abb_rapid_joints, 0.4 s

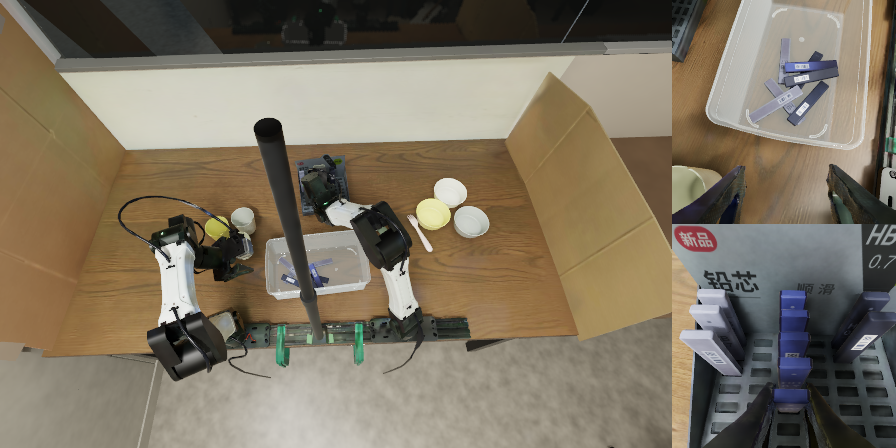R joints 34 118 74 6 23 14, 489 -4 88, 81 8 -58, 12 -99 3, 18. L joints 20 63 54 -83 42 96, 173 196 181, 19 -64 -75, -96 -28 0, 51. Camera -166 -43 1007, 48 -2 -88, -4 -100 0
T_ROB_R: MoveAbsJ [34.3,118.2,73.9,6.2,22.7,14.4], vmax, fine, tool0;
T_ROB_R: g_MoveTo 18.0;
T_ROB_L: MoveAbsJ [19.7,63.5,53.6,-83.1,41.9,96.1], vmax, fine, tool0;
T_ROB_L: g_MoveTo 51.3;

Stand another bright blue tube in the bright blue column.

T_ROB_R: MoveAbsJ [34.5,120.4,76.3,7.7,22.1,14.7], vmax, fine, tool0;
T_ROB_R: g_MoveTo 4.4;
T_ROB_L: g_MoveTo 52.2;
